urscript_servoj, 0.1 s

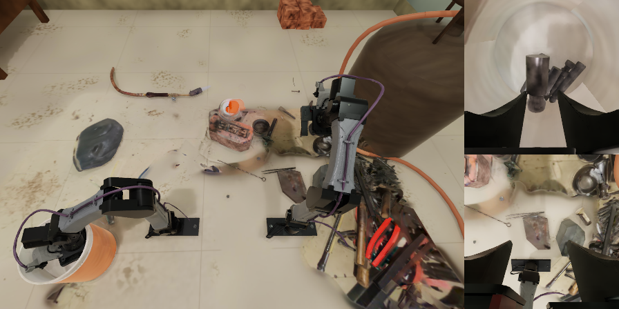R joints -11 85 111 -87 -6 -11, 276 -296 309, 50 0 -87, 2 -100 1, 87. L joints 104 88 59 -41 -9 -21, -88 543 71, -24 29 -93, 80 61 -1, 48. Camera -193 19 944, 51 -1 -86, 0 -100 2
servoj([-0.1976, 1.4794, 1.9352, -1.5113, -0.0983, -0.1898]) # right
rq_move(0) # right
servoj([1.8152, 1.5282, 1.0226, -0.7117, -0.1564, -0.3731]) # left
rq_move(114) # left

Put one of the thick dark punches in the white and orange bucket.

servoj([1.8205, 1.5279, 1.0438, -0.7193, -0.1597, -0.3813]) # left
rq_move(113) # left
